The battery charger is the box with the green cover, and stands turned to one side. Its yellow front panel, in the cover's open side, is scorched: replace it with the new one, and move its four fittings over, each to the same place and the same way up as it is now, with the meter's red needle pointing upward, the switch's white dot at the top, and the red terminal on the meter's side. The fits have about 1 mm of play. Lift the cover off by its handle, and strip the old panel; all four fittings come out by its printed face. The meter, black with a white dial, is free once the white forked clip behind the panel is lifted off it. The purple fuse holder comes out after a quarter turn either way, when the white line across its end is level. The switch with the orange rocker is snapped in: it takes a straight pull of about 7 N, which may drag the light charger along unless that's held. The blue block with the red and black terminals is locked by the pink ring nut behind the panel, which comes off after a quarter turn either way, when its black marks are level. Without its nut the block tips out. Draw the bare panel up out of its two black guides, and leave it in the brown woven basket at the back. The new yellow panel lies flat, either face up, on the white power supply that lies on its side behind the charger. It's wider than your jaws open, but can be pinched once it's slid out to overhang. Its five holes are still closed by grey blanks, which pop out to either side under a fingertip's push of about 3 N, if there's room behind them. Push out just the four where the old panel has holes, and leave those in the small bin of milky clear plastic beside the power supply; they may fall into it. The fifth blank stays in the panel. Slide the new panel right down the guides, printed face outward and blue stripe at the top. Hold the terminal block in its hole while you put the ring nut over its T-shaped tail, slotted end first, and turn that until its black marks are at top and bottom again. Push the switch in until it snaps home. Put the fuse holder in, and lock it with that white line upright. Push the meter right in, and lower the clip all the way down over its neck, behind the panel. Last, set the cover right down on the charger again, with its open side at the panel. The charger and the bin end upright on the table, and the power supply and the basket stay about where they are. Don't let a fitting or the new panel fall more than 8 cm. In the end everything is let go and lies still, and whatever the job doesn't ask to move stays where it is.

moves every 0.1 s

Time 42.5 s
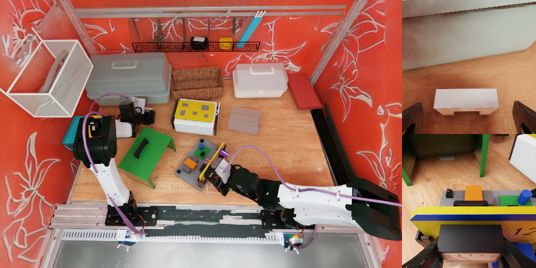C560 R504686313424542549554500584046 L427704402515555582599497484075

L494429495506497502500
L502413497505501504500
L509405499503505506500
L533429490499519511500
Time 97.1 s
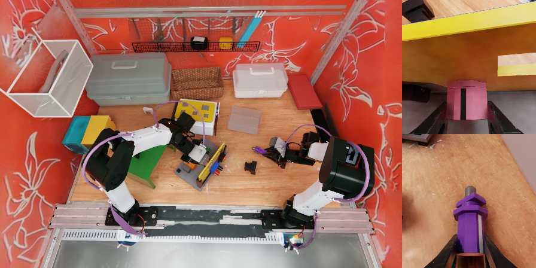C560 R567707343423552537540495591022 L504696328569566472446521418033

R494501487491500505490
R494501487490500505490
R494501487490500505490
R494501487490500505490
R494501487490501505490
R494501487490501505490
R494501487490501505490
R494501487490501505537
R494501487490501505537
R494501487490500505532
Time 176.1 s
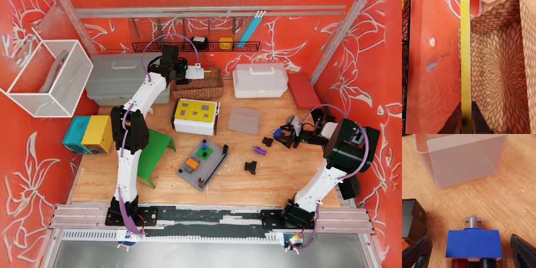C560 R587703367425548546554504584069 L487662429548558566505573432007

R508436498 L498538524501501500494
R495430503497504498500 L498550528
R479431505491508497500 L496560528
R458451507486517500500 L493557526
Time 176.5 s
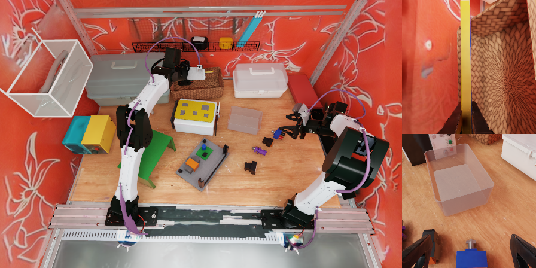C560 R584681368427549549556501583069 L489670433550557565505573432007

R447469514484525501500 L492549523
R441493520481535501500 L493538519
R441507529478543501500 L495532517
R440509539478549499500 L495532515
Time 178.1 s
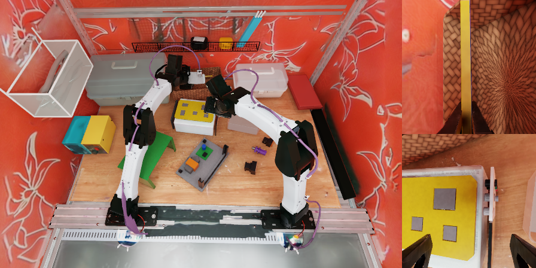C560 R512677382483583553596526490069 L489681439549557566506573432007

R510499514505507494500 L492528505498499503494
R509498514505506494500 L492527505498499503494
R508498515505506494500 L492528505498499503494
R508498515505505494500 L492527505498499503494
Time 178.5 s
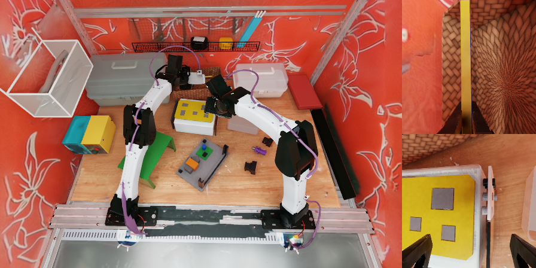C560 R512677382484583553596526489069 L489681439549557566506573432007

R508498515505505494500 L492525504498499503494
R508499515506505494500 L492524504499499503494
R508499515505505494500 L492524504499499502494
R508499515505505494500 L492524504499499503494
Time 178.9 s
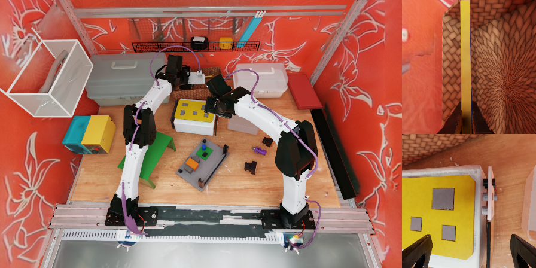C560 R512677382484583553596526489069 L489681440550556566506574433007

R508499515506505494500 L492525504498499503494
R508499515506505494500 L492526503497499503494
R508499515506505494500 L492526503497499503494
R508499515506505494500 L492526503497499503494
R508499515506505494500 L492526503497499503494
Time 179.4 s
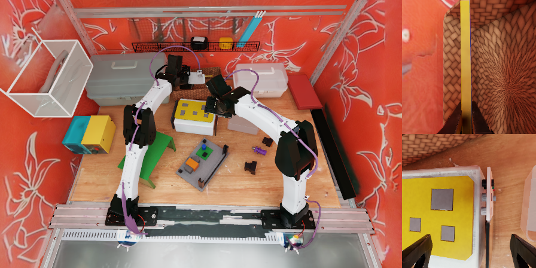C560 R513677383485583554596525489069 L489681440550556566506574433007

R507499515505505494500 L492526503497499503494
R506499513504504495500 L493523502498499503494
R504498509504503497500 L494515502
R505497505503502498500 L497506501
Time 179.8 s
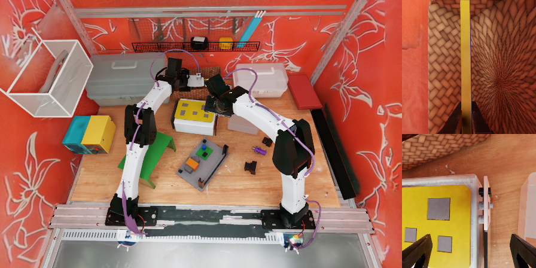C560 R513677385489582556597522487069 L487687440548559565505572431007

R504497504503502498500
R504497504502502498500
R504497504502502498500
R504497504502502498500 L499502500
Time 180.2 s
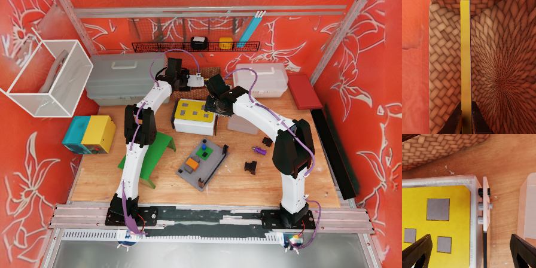C560 R513677385489582556597522487069 L487687441548559565505572431007

R503497504502502498500 L499502499
R503497504502502498500 L499502499
R503497504502502498500
R504498503
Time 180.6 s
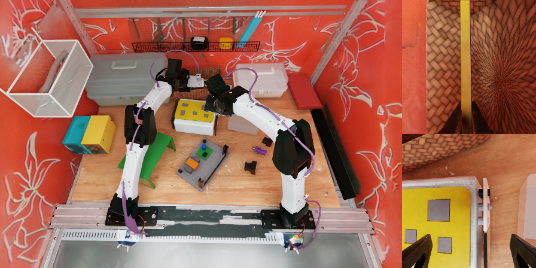C560 R514677385489582556597522487069 L487688440548559565505572431007

R504498503 L500498499
R503499503
R502499502 L500498499
R502499502 L500496500
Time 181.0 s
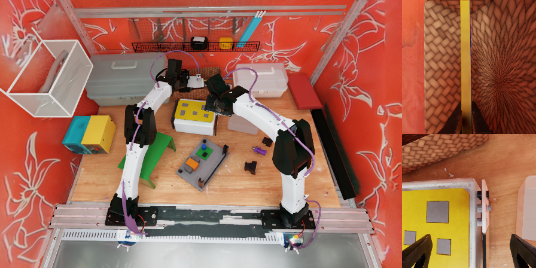C560 R514676386490582557597521486069 L487689440547559565505572431007

R502499502 L501496500
R502499502 L501496500
R502499502 L501496500
R502500501 L501496500
R502500501 L501496500
R502500501 L501496500
L501496500
L501496500
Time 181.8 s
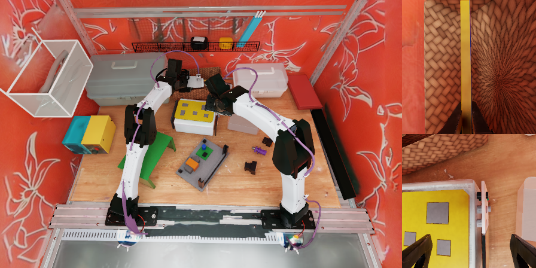C560 R514676386490581557597521486069 L487689440547559565505572431007

R501501501500500500460 L501496499500500499530
R501500501500500500460 L501496499500500499530
R501500501500500500460 L501496499500500499525
R501500501500500500469 L501497498
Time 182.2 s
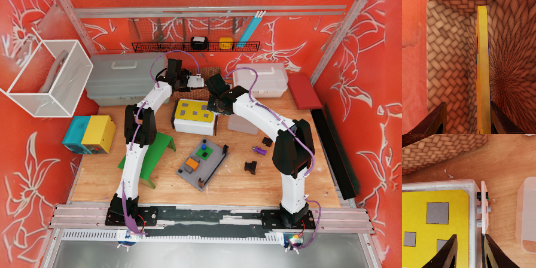C560 R514676386490581557597521486015 L487688441547559566505573432035

R501500501500500500476 L501498498
R501500501500500500494 L501498498
L501498498
L500498498
L501498498
R500513501 L496489492
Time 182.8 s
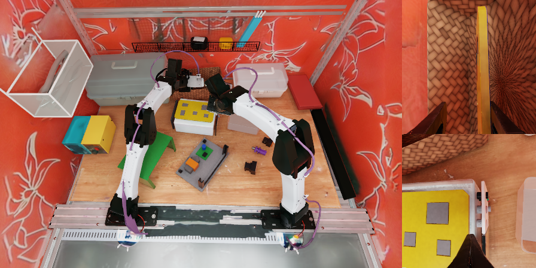C560 R514676386490581557597521486000 L487688441547558566505573432035

R500525501500501499500 L492480486
R499532500 L488470480
R500538498 L485455477
R501534497 L486442481
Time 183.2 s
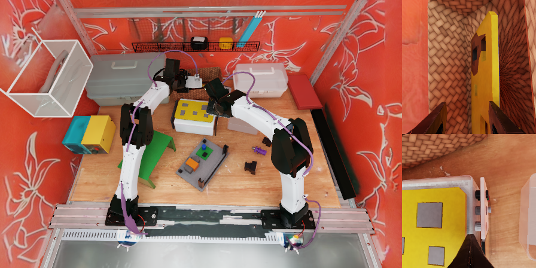C560 R514683386491582557597521486000 L484683437547559566505573432035

R500526498 L488436483
R500521498 L492437488497499496500
R500521498 L495439491494498493500
R501519497 L492447495489493480500
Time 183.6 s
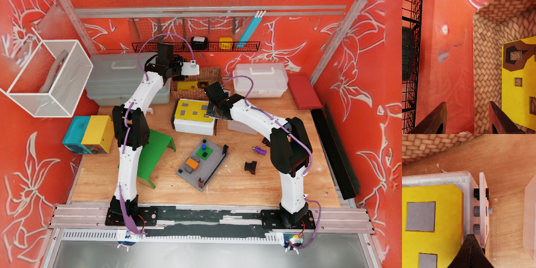C560 R513687387490581558597521486000 L482658437548551572510578438035

R501516496 L487468496481489468500
R501509496 L483504497471487459500
R500503497 L481515498467486454500
R501504496 L484513497467487450500
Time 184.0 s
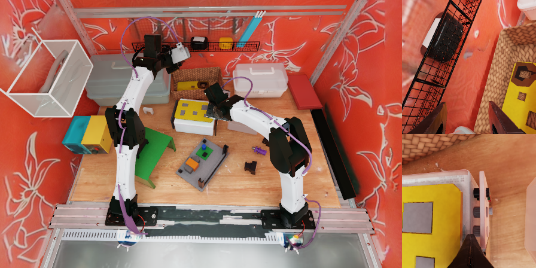C560 R513688387490581558597521486000 L474653439554545571543559431035

R501504496 L487506494469488448500
R501504496 L487489490472490446500
R501504496 L485471486475491445500
R501504496 L483459481477493446500
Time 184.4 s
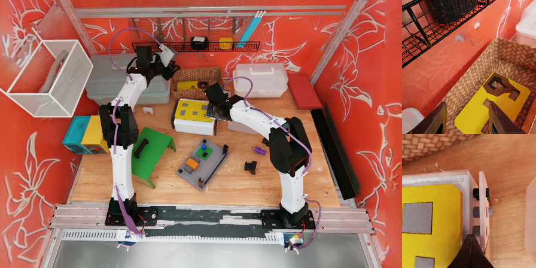C560 R513688387491581558597521486000 L467661438563538568570510429035

R501504496 L482459478476495446500
R501504497 L482466471473498447500
R501504497 L482473467470501448500
R501504497 L482478460467504450500
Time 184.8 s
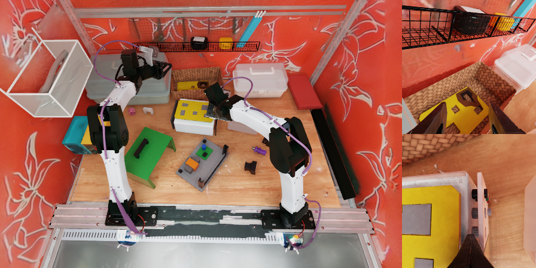C560 R514688387491581558597521485000 L459657432572521566568460438035

R501504497 L481480455466506452500
R501504497 L481488448462509454500
R501504497 L482493443460511456500
R501504497 L483494437459513459500
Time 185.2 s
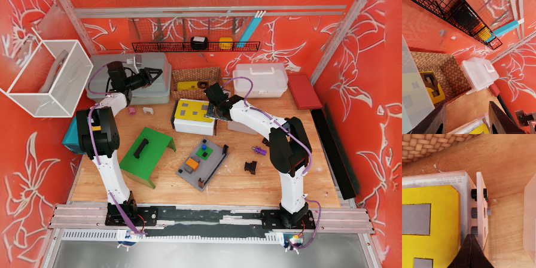C560 R514688387492581558597521485000 L452658418580510559540418460035

R501504497 L484494431458515462500
R500503497 L487510431460516467500
R500502498 L490529432462516471500
R501502499 L497550450472514480500
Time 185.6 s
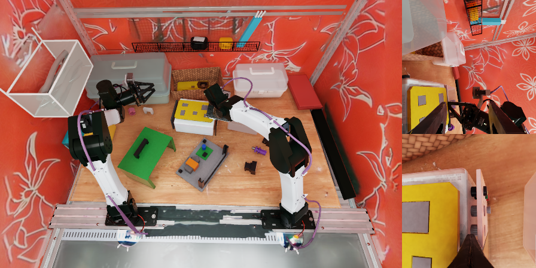C560 R514688387492581558597521485000 L446664399587502549508401490035

L501561467481511488500
L503559485490507494500
L503555491492504497500
R501502499 L502534493495503498500
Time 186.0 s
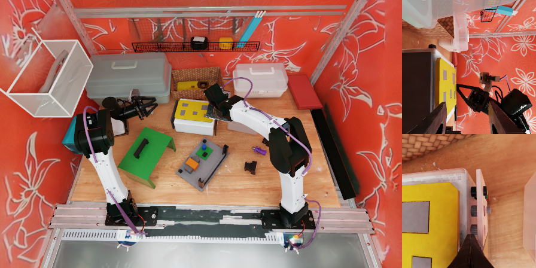C560 R514688387492581558597521485000 L447679394590500543501400499035

R501502499 L501519495496502499500
L501511495496502499500
L501512496494501498500
L500512496493501498500
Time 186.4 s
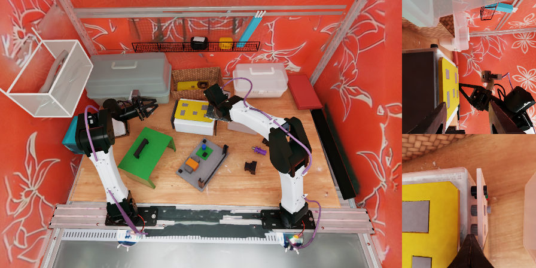C560 R514689387492581558597521485000 L447680394591499542501400496035

L500513496492501498500
L500515496491501498500
L500515496491501498500
L500515496491501498500
L500515496491501498500
L500515497491501498500
L500515497491501498500
L500514497492501498500
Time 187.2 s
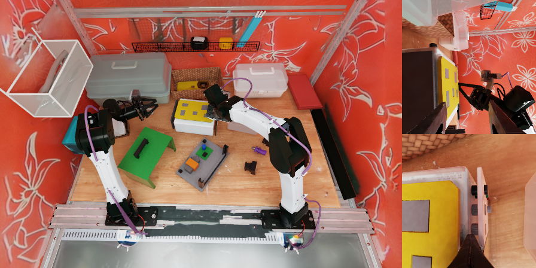C560 R514689386492581558597521485000 L447680393591499542501400496035

L500514497492501498500
R498500499 L500514497492500498500
R495500500499499500500 L500514498492500498500
R491500501 L500513498492500498500
R489500502 L500513498492500498500
R484500503 L500512498492500498500
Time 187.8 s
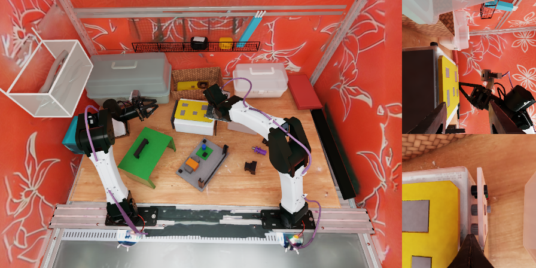C560 R514689386493581558597519485000 L447680393591499542501400496035

R479499503 L500512498492500498500
R472499504499499503500 L500512498492500498500
R466499505499498504500 L500512499492500498500
R460499505499497506500 L500512498493500498500
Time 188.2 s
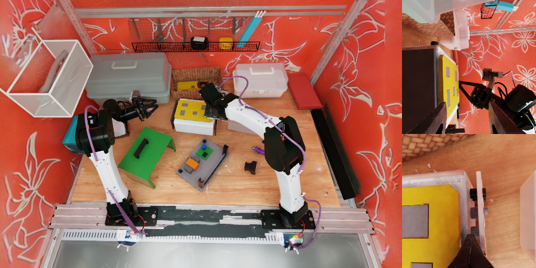C560 R513688388499582557597514482000 L447680393591500542501400497035

R455499505500496507500 L500511499493500498500
R454501502499496508500 L500511499494500498500
R460502500498497506500 L499510499494500499500
R473502500497498505500 L499509499495500499500
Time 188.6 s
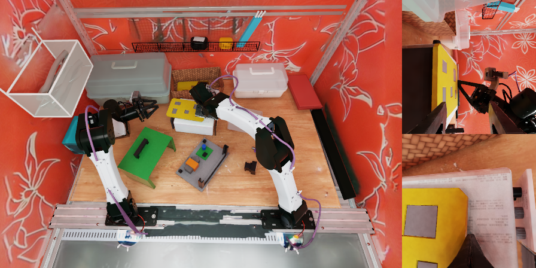C560 R502688389495581559597518485000 L447681393591500542500400500035

R483502499497499504500 L499508499496500499500
R489502498497499504500 L500507499496500499500
R490502498497499504500 L500507499496500499500
R490502498497498503500 L500507499497500499500
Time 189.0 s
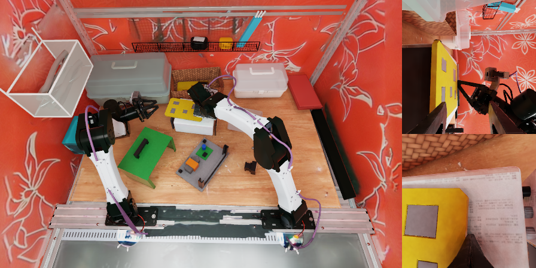C560 R501688389494581559597518484000 L447681393591500542500400500035

R490502498497498503500 L499507499497500499500
R490502498497498503500 L500507499497500499500
R490502498497498503500 L500507499496500499500
R490502498497498503500 L500507499496500499500
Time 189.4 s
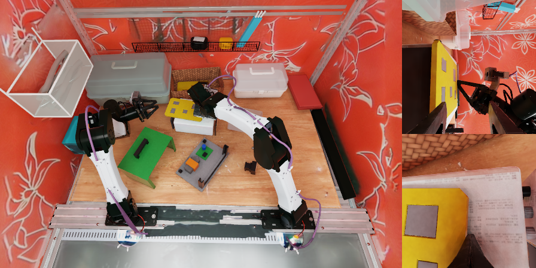C560 R501688390494581559597518484000 L447681393591500542500400500035

R490502498497498503500 L500507499496500499500
R491502498498498503500 L500507499497500499500
R492502499498499503500 L499507499496500499500
R494501498 L500507499496500499500
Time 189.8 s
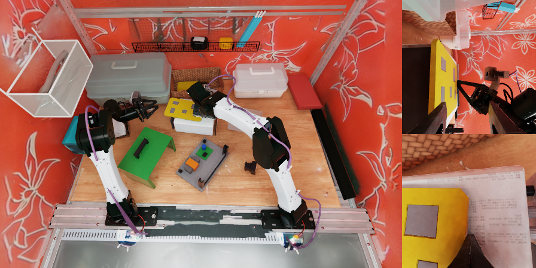C560 R500688390494581558597519484000 L447681393591500542500400500035

R494501498 L500507499496500499500
R495502498 L500507499496500499500
R496501499 L500507499497500499500
R496501498 L500507499497500499500
